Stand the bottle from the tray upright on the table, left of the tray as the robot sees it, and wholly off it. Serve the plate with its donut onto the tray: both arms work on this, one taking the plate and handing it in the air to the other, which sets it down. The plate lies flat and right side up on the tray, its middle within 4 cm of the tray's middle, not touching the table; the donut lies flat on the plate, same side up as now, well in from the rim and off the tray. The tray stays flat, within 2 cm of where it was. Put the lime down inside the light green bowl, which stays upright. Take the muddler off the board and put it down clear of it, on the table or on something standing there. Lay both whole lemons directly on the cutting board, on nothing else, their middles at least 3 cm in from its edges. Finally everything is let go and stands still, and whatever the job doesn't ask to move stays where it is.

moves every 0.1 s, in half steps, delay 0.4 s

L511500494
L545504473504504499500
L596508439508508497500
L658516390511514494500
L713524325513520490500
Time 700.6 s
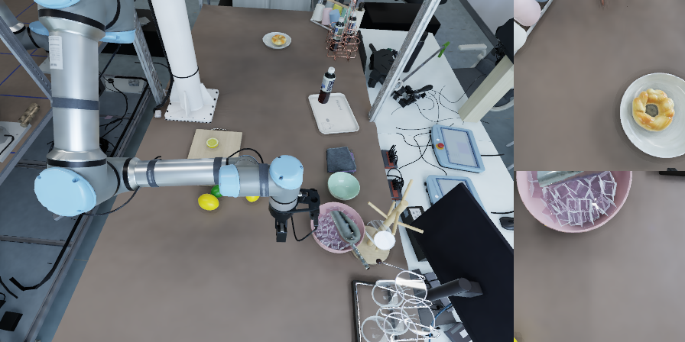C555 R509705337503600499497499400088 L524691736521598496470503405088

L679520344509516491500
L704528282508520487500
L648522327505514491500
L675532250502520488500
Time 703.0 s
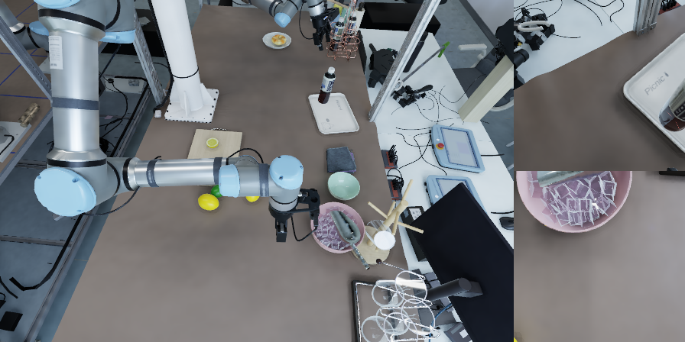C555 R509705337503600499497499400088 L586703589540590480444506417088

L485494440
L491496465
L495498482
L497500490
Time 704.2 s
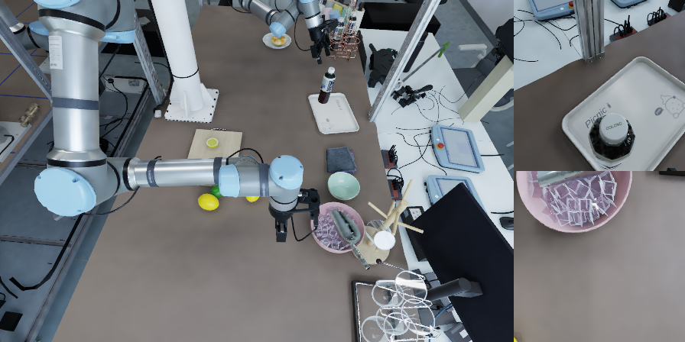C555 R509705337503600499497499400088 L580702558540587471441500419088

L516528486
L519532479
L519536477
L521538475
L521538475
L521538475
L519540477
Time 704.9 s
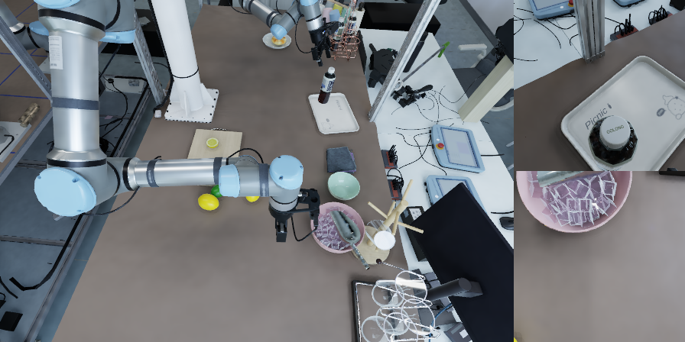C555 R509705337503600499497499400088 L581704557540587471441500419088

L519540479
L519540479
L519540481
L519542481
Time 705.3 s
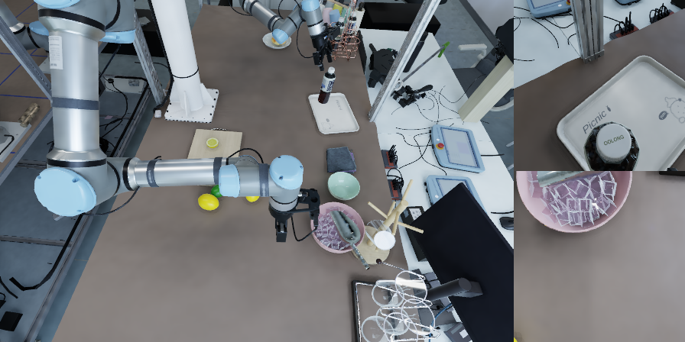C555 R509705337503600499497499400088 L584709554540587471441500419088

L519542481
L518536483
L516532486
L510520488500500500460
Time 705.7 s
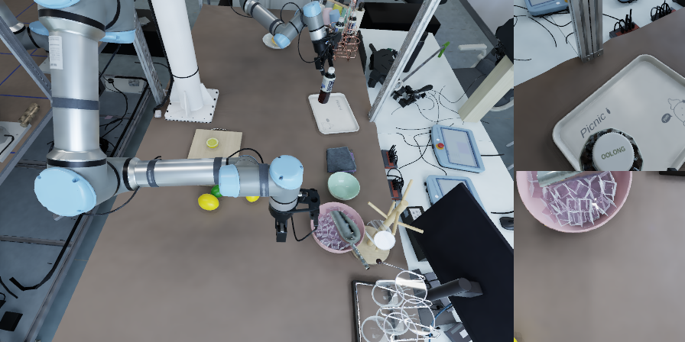C555 R509705337503600499497499400088 L586714552540587471441500419088

L507512493500500500460
L503504495500500500460
L501498496
L500498498500500500460
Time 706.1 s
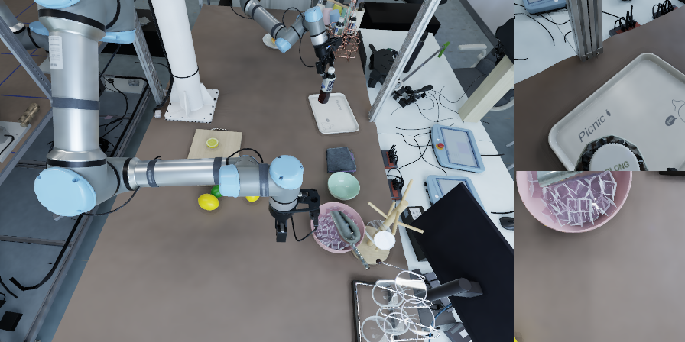C555 R509705337503600499497499400088 L588719550540587471441500419088

L500498498500500500460
L503466508500500500460
L509432517500500500460
L521414543
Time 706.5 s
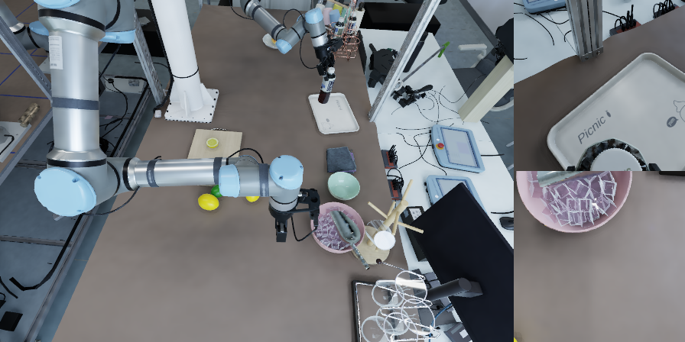C555 R509705337503600499497499400088 L589719549540587471441500419064

L537404571
L532426564
L525448549
L517468532
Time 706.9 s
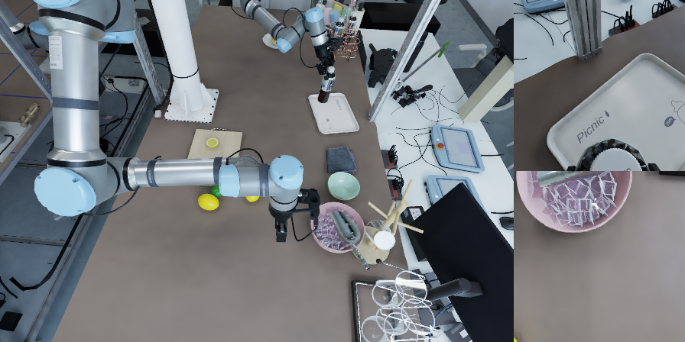C555 R509705337503600499497499400088 L588717549540587471441500419063

L509482517
L506490511
L505492507
L505494503
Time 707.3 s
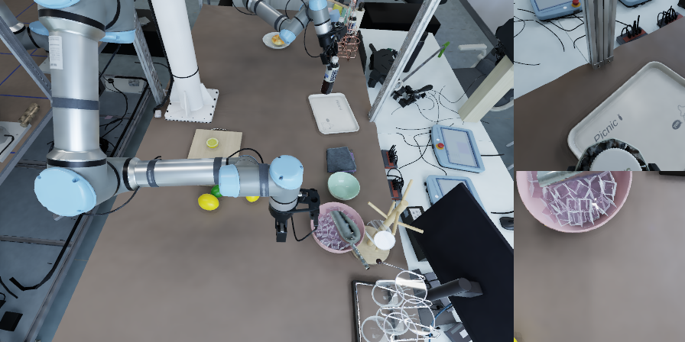C555 R509705337503600499497499400088 L592708556540587471441500419063

L502496502
hold
hold
hold
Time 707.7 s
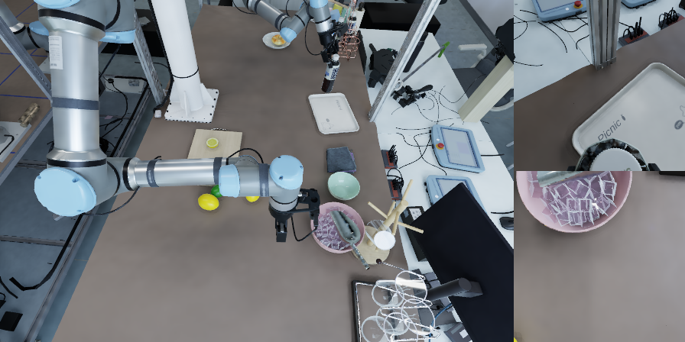C555 R509705337503600499497499400088 L592706558540587471441500419063

hold
L516516528
L548548592
L574578661
L579584682
L562568649
L539544601
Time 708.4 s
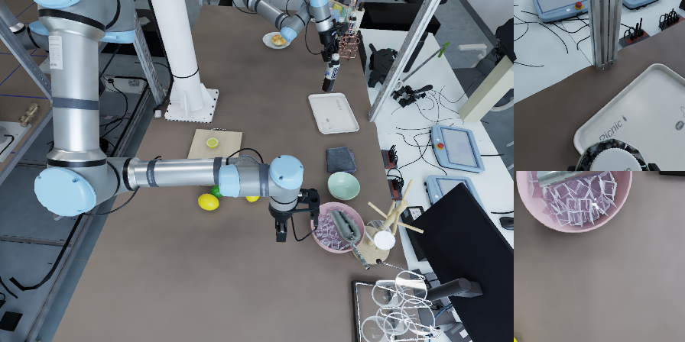C555 R509705337503600499497499400088 L593706559540587471441500419063

L521526558
L510512529
L504506516
L503504508
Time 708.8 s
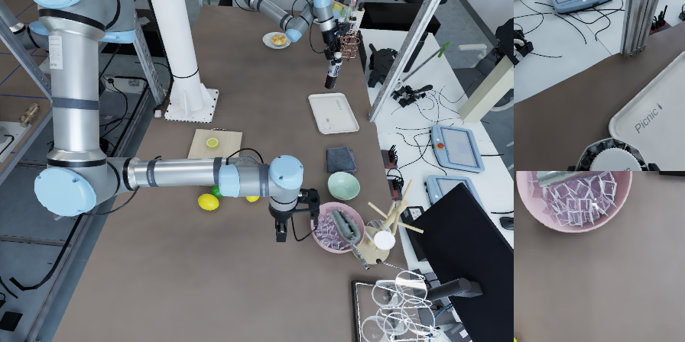C555 R509705337503600499497499400088 L602715577540587471441500419063

L501502504
hold
hold
hold
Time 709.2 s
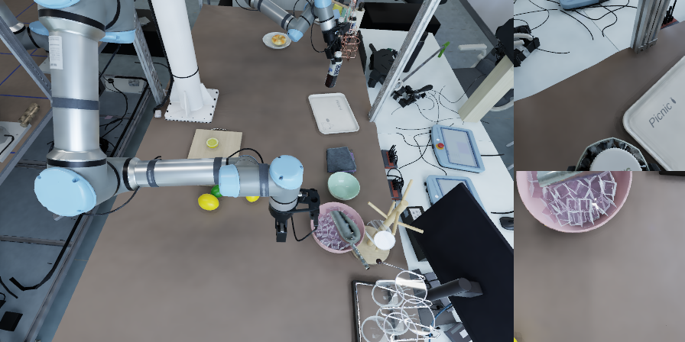C555 R509705337503600499497499400088 L603717582540587471441500419063

hold
L500510498
L500520498
L500520498500500500525
L499516496498500500525
L497512492498500500525
L497506492498500500525
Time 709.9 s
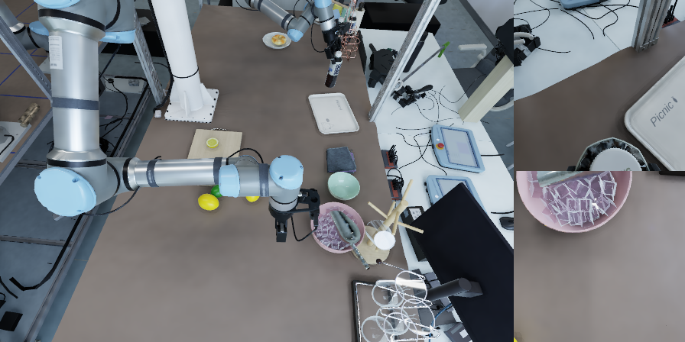C555 R509705337503600499497499400088 L604718583540587471441500419063

L497504492500500500524
L497504494500500500509
L497504494
L497504496
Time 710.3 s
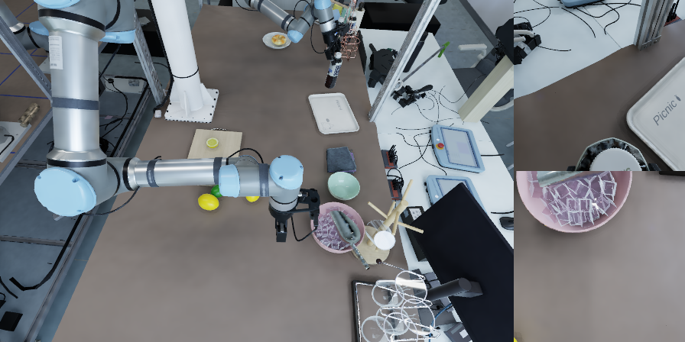C555 R509705337503600499497499400088 L604719583540587471441500419071

hold
hold
hold
hold
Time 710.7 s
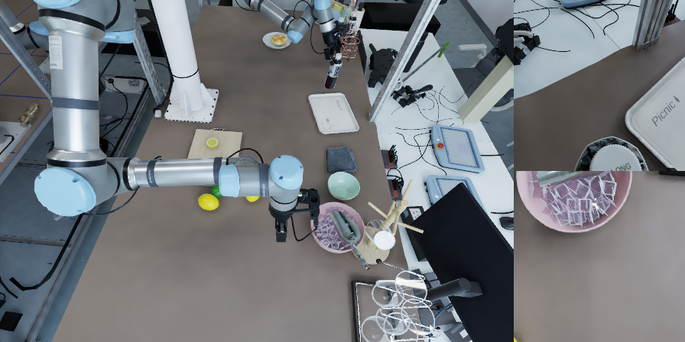C555 R509705337503600499497499400088 L604720583540587471441500419088

hold
L482456515
L462416530
L442388559493492505495
L430374585485482510495
L420376605476470516489
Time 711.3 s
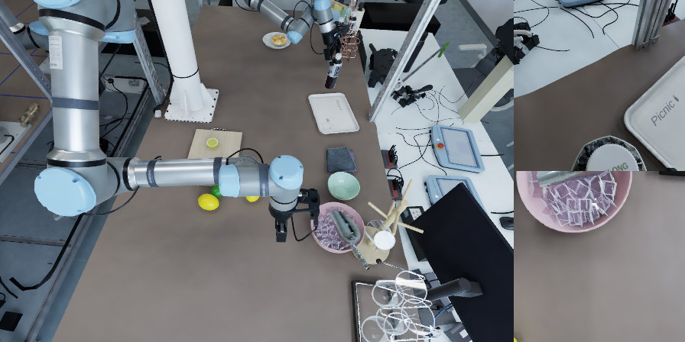C555 R509705337503600499497499400088 L603720582540587471441500419088

L436406586480474513489
L433412595474468516492
L432414599472464516489
L425408610466458519492
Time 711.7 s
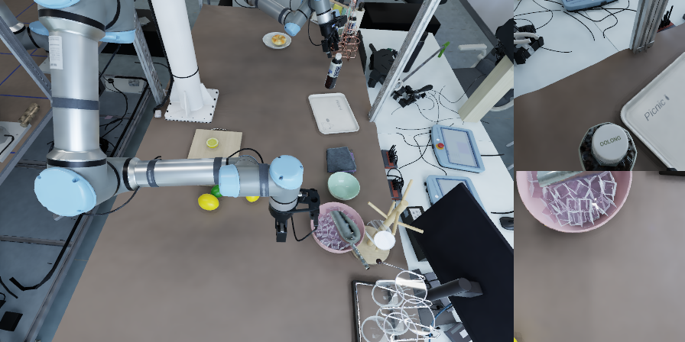C555 R509705337503600499497499400088 L597709587540587469444497418087

L420404617465454521489
L417400621463452524489
L417400621461452524486
L415398622461452524488
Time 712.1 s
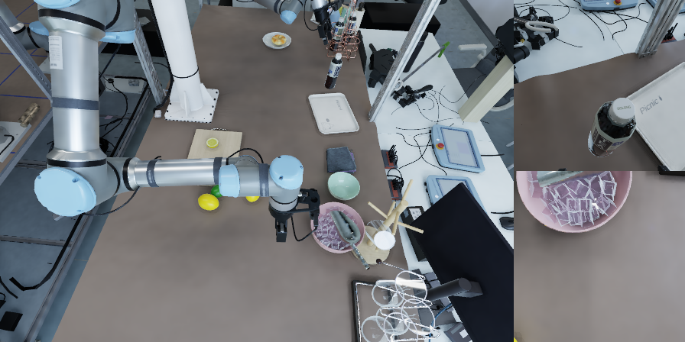C555 R509705337503600499497499400088 L589698599538586465456484412077

L415398622461452524486
L415398622461450524488
L415398622461450524486
L415400624459450524489
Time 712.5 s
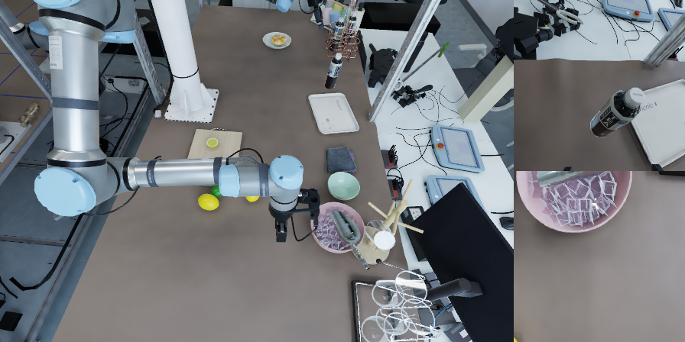C555 R509705337503600499497499400088 L579686613538584460476467409067

L415398624459450524486
L415398624459452524488
L413398624461452524486
L433422595470464519488
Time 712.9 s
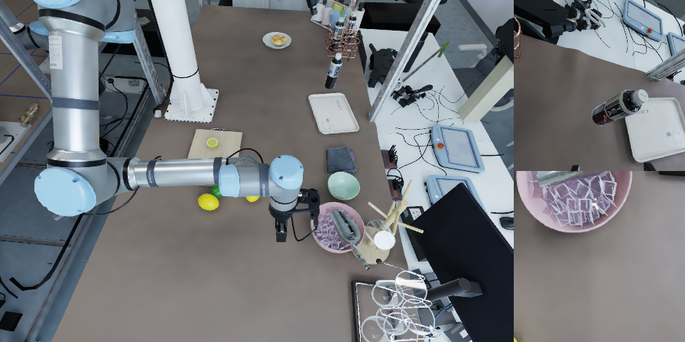C555 R509705337503600499497499400088 L569674627538580454498451413056

L431420597470464519491
L430418601470462519488
L422408613466458519491
L436426590472466516494
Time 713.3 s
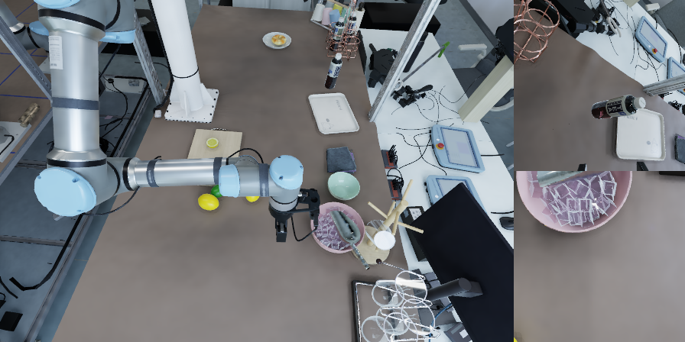C555 R509705337503600499497499400088 L560662642540576449521438424044

L455448563481476511494
L473470536489486506500
L485484518494492503500
L491492509
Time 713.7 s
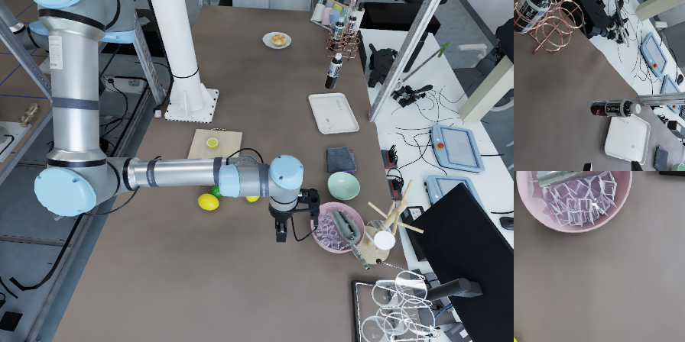C555 R509705337503600499497499400088 L551653654543573446537432437035

L495494505
L498496502
hold
hold
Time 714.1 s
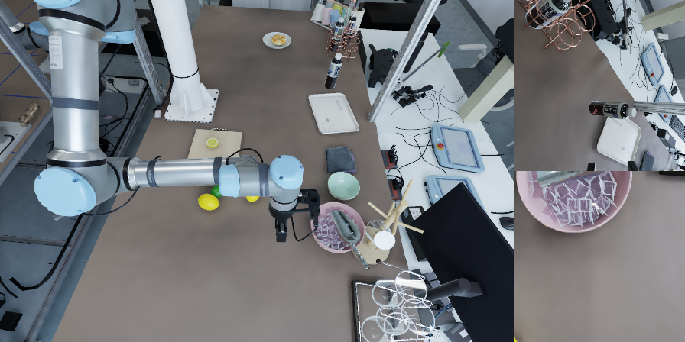C555 R509705337503600499497499400088 L547648659544571445544429445031

hold
hold
hold
L502508502
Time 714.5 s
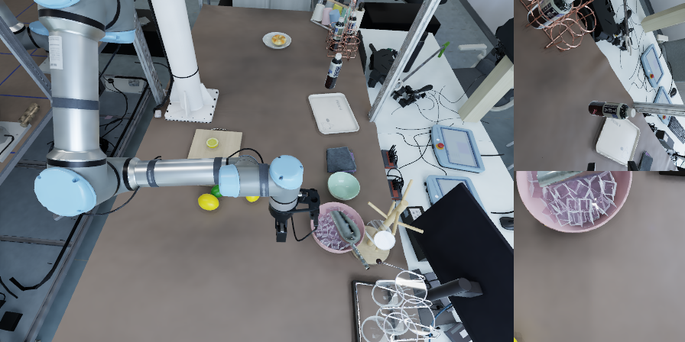C555 R509705337503600499497499400088 L547647660545571445545429446031

L507528507
L514560516
L520600527
L522642539502500502500
L520680552
L510714565
L494742580
L488692567
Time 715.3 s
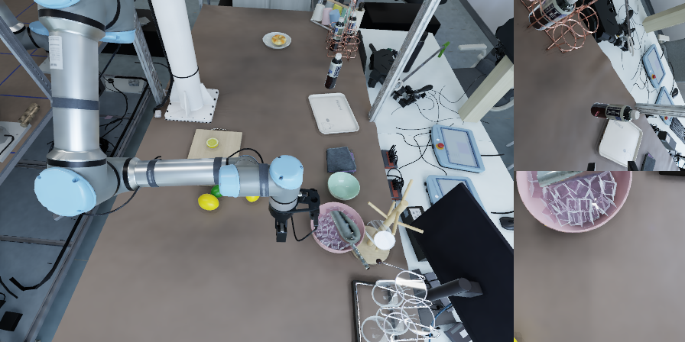C555 R509705337503600499497499400088 L548653662545571445544429445031

L469704575502500500500
L448712588
L423730606
L432682589
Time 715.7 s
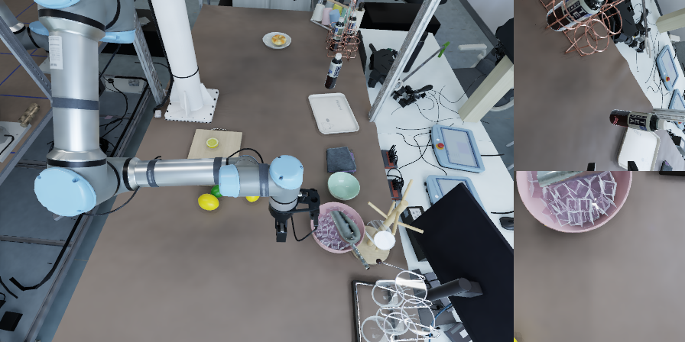C555 R509705337503600499497499400088 L550677669544571446545430444031

L412680602
L394672615
L370670632
L393630609
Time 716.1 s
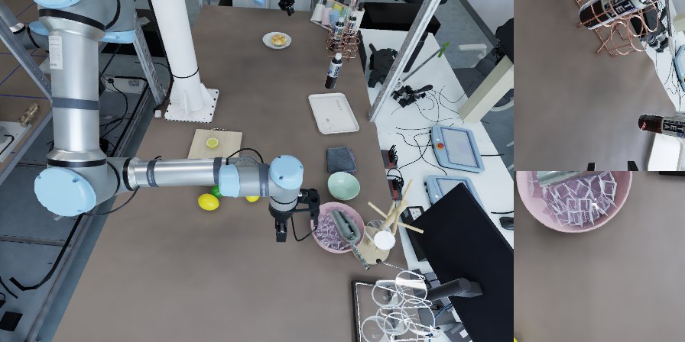C555 R509705337503600499497499400088 L545702678545572446544430444031

L382616616
L376596621
L369584628498500500500
L372568630
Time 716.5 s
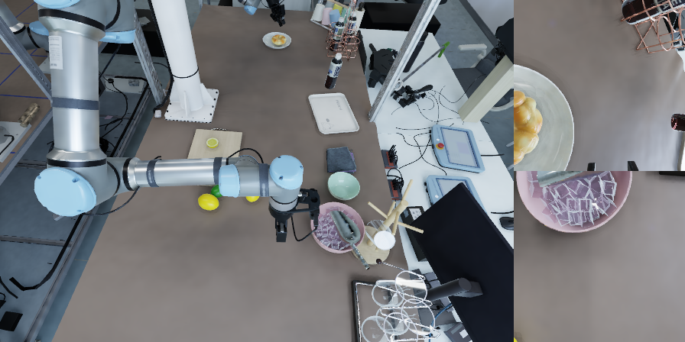C555 R509705337503600499497499400088 L534723691545572446544430444031

L382550620
L402532601496500501500
L427518578
L451508552
